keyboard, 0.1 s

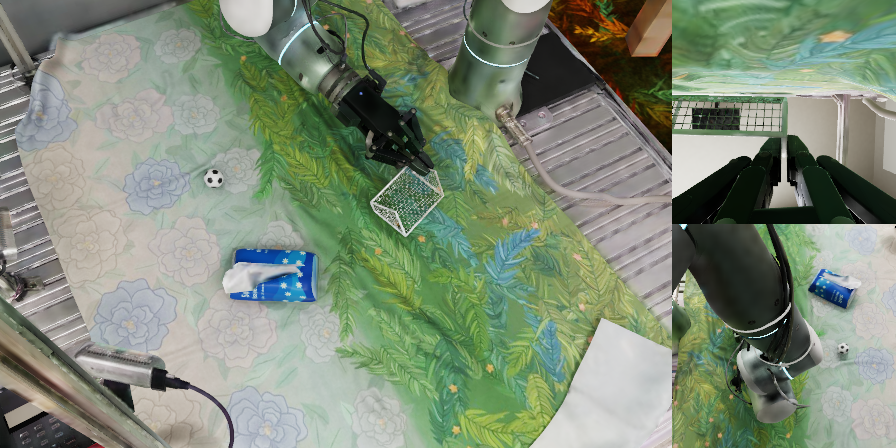R 185 936 603, 72 26 -65, 67 1 74, 3. Camera 1002, 3 89 46, 100 -3 0

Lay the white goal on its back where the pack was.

> f6 x3
